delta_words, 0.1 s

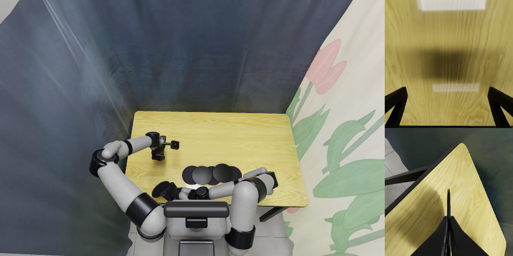R -171 1164 299, -80 59 13, -47 -74 48, 3. L -194 1142 526, -1 100 1, 0 1 -100, 88. Camera 1249, -1 86 51, 100 1 0

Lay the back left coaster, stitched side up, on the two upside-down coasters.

R up 3 away 1 tipaway 0 close 3 L right 0 open 1
